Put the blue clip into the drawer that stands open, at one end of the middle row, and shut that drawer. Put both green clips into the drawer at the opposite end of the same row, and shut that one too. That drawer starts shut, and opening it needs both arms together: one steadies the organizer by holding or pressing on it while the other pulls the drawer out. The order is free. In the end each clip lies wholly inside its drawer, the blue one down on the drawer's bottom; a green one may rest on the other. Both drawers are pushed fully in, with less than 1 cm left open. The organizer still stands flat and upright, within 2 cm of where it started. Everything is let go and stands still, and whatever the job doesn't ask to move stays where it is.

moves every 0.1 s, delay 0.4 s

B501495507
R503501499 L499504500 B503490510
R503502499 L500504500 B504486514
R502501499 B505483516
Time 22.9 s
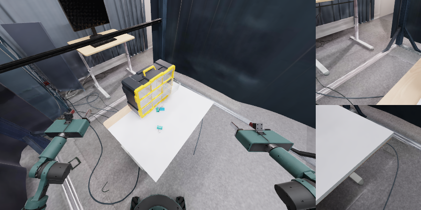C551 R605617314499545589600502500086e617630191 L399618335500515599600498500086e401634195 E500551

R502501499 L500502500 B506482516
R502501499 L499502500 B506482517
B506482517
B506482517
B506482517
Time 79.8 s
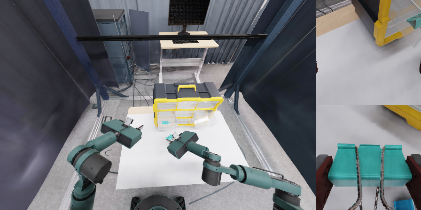C551 R517659312455572553577501564040e616626247 L471624317535564568589500454062e435632218 E500551

R498471501495508497490
R497491500e488498501
hold
hold
hold
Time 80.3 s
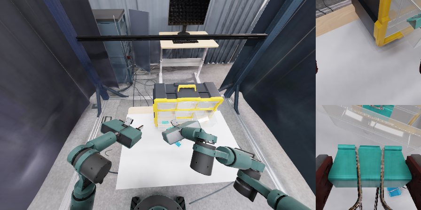C551 R515632313478584550591500541040e588619265 L470624317535564568589500455062e435632218 E500551

hold
R499501507501503500490e497500500
R499501524503511501490e490499499
R500501541506519502490e482499497
R502502545508521502490e479498496
R504502540508519501490e481498496
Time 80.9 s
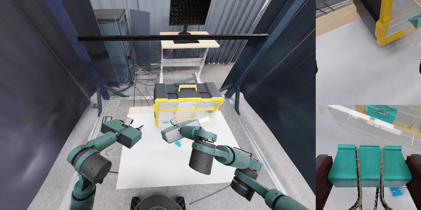C551 R515631313478584549592500540040e586618266 L471624317535564568589500454062e435632218 E500551

R503501525506512500490e487498497
R501500509502504500490e494499499
hold
hold
hold
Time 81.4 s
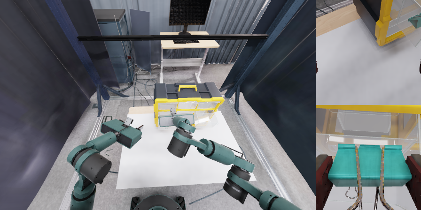C551 R517632334495577563600500508040e577618264 L471624317535564568589500454062e435632218 E500551

hold
R499503502
R498507505
R499511504
R500514502e498507490
R500515501e497507488
R500514501
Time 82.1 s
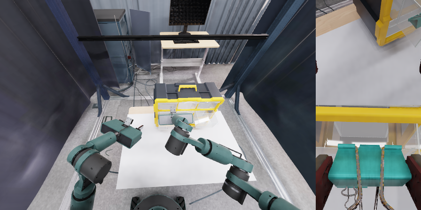C551 R516633336496576564600500506040e576618264 L471624317535564568589500454062e435632218 E500551

R500510501
R500511501
R500513501
R501515501
R501514502
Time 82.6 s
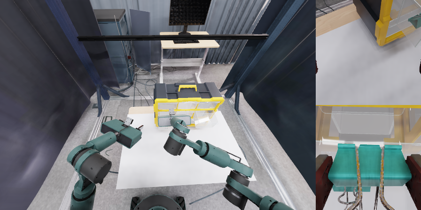C551 R516639336495577564600500507040e576620260 L471624317535564568589500454062e435632218 E500551

R501511501
R500505500500501500514e498502495
R500501500500501500510e497501496
hold
hold
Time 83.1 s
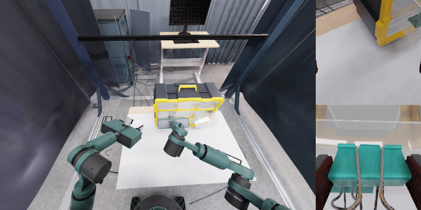C551 R515646337495577564600501507040e577622258 L471624317535564568589500454062e435632218 E500551

hold
hold
hold
R500481498
R500461497
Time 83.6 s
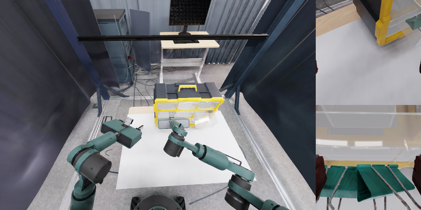C551 R516647338497577564600500505051e577622258 L471624317535564568589500454062e435632218 E500551

R500456492501498500495
R502461486501497500495
R505468474501493501486
R507474465502489501487
R509479462502488500483e508512485
R509478462502488500486e506510486
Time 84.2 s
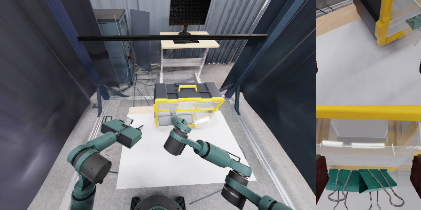C551 R517633335496576565600499507048e575620260 L471624317535564568589500454062e435632218 E500551

R505488478501494501494
R502498495
R500500500
hold
hold
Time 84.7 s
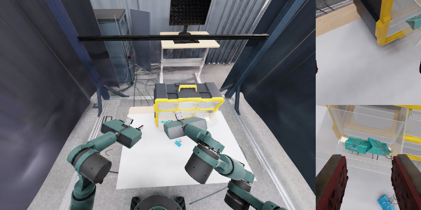C551 R520619317483574565597500526025e577623256 L471624317535564568589500454062e435632218 E500551

R500506500501500500489
R499512499502500501489
R498514499502500501495
R499515499502499500500
R499514499502499500500
R499514499502500501500
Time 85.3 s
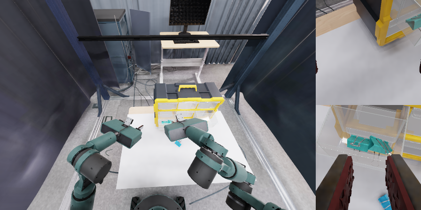C551 R520620316481573566596500527017e578624255 L471624317535564568589500454062e435632218 E500551

R498514499503500501500
R499509499
R499509499501500500493
R498512499502500501493
R499513499502499500500
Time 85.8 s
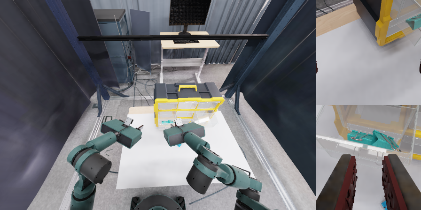C551 R519628316480570569596501528014e584628250 L471624317535564568589500454062e435632218 E500551

R499514499502499500500
R498514499503500501500
R498514499
R499514500502500500500
R499508500
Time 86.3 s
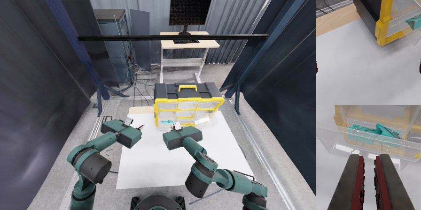C551 R518633315479567571596501528005e589630246 L471624317535564568589500454062e435632218 E500551

R499509500502499500496
R497511502503499501500
R498514502503500501500
R497514502
R497514502502499500500
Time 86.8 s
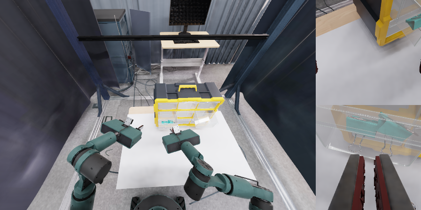C551 R517640315478564574596500529003e593631242 L471624317535564568589500454062e435632218 E500551

R497513502503499501500
R498510506
R498507511502500500500
R497506513
R497506512
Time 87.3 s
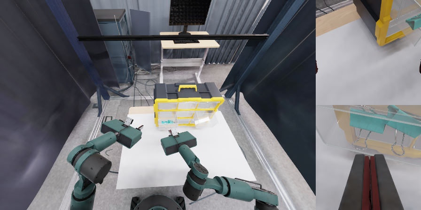C551 R515647316476560576596501530000e597632240 L471624317535564568589500454062e435632218 E500551

R498505512501500500500
R499503513
R499501514
R499499515
R499499515
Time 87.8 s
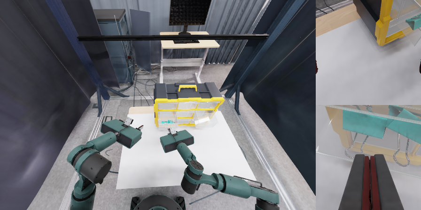C551 R514651322476558578596500530000e598631241 L471624317535564568589500454062e435632218 E500551

R499499514
R500499514
R500500512
R499499513
R499500514
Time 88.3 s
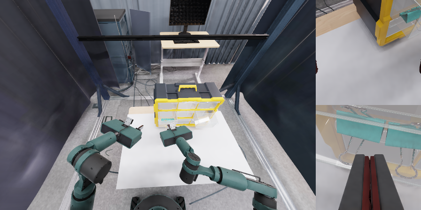C551 R514652329476558578596500529000e597630246 L471624317535564568589500454062e435632218 E500551

R499500514
R499499514
R499499515
R499499514
R499499514
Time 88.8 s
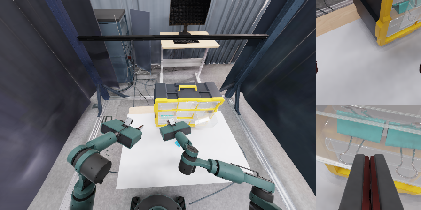C551 R514652336476558578596499529000e596628250 L471624317535564568589500454062e435632218 E500551

R499499512
R499500511
R500500506
hold
R501487481500500500518
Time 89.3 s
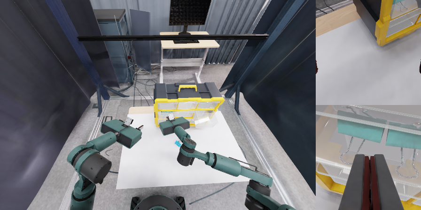C551 R514652343476558578596499529000e595626254 L471624317535564568589500454062e435632218 E500551

R501474461500500500518
R502468458500500501532
R502465459500500501522
R501465460500500500531
R501464460500499500522
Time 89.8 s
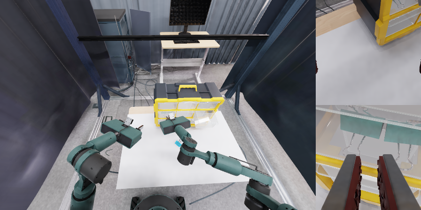C551 R514650343477558578596499529009e595626254 L471624317535564568589500454062e435632218 E500551

R500479477500500500509
R499495494
hold
hold
hold
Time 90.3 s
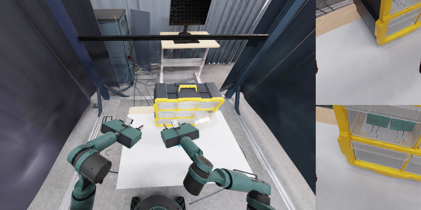C551 R515630320476557578595500530063e592629248 L471624317535564568589500454062e435632218 E500551

R502506502498502501500e499500501
R506522507492508502500e495499503
R511542510484517503500e487497506
R516556510479525504500e481495508
R520561504476530504500e479494508
R524562497475533504500e477493508
